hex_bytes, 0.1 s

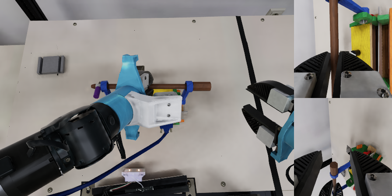R 223 408 145, -35 56 75, 7 81 -58, 45. L 3 432 186, 34 73 59, 1 63 -78, 12. Camera 619, 0 94 34, 100 0 0

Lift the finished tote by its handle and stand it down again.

80080080080080080087D8067ED7F6800800800FFF
